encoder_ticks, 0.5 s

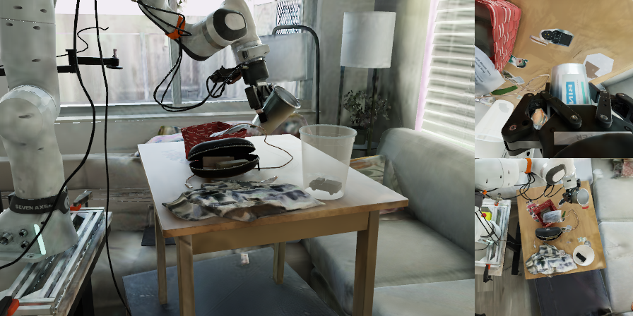R joints 9 6 18 -116 -30 127 76, 578 204 89, 29 -25 -92, 54 84 -6, 74. Camera 389 -972 327, 8 95 -29, 100 -8 0
2150,2113,2250,729,1711,3491,2909,74

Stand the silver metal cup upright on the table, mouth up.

2193,2161,2224,701,1296,3507,3278,34
